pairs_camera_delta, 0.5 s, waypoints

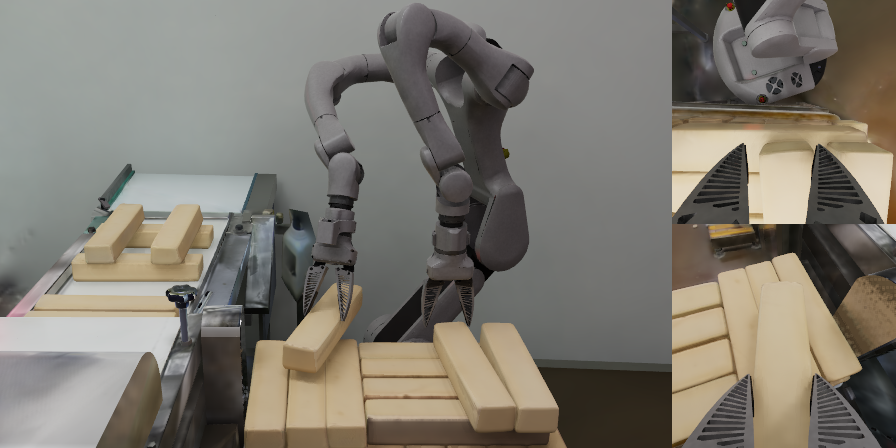R -25 202 1697, -14 98 -13, -95 -10 28, 77. L 256 222 1719, 1 94 34, 100 -2 3, 89. Camera 876, 0 -94 -34

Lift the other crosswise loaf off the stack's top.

R: position x=+1 y=-25 z=-1 rotation rx=-0.4 ry=+0.2 rz=+0.1 grip=-5 | L: position x=-8 y=-18 z=-14 rotation rx=+0.1 ry=-0.1 rz=+0.3 grip=-1
